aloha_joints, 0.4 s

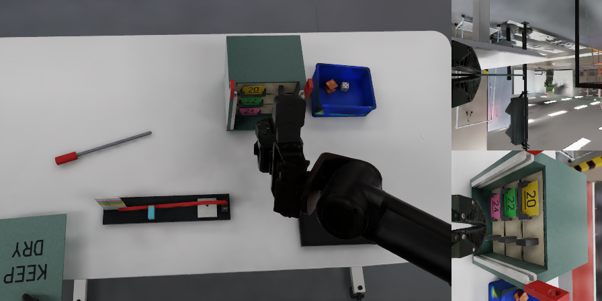R joints -46 -40 70 -102 -85 15 -59, 561 -117 72, 76 2 -64, 2 -100 0, 0. L joints 32 16 -33 -113 153 -74 -71, 218 339 44, 68 73 -2, 2 1 100, 3. Camera 174 11 858, 38 -4 -92, -2 -100 4
[0.556, 0.282, -0.578, -1.971, 2.668, -1.284, -1.245, 0.03, -0.796, -0.697, 1.226, -1.782, -1.489, 0.260, -1.026, 0.00]

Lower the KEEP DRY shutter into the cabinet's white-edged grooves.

[0.572, 0.305, -0.596, -2.052, 2.645, -1.342, -1.236, 0.00, -0.796, -0.697, 1.226, -1.783, -1.489, 0.260, -1.026, 0.00]
